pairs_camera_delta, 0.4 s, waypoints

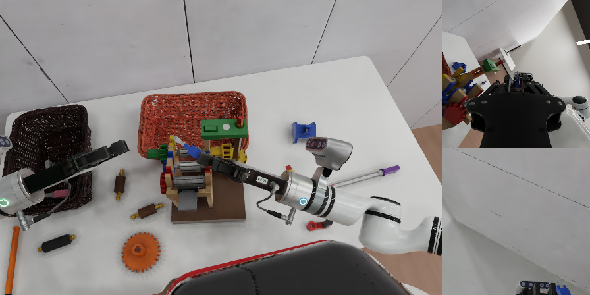R -26 19 498, -94 -33 -9, -7 -8 99, 10. L -165 2 481, 90 -40 14, 15 -1 -99, 20. Camera 792, 0 -45 -89

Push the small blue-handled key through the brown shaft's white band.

R: position x=+119 y=+76 z=+58 rotation rx=+19.3 ry=+19.1 rz=-5.2 grip=-10 | L: position x=+0 y=+0 z=+0 rotation rx=+0.0 ry=-0.1 rz=+0.0 grip=+1
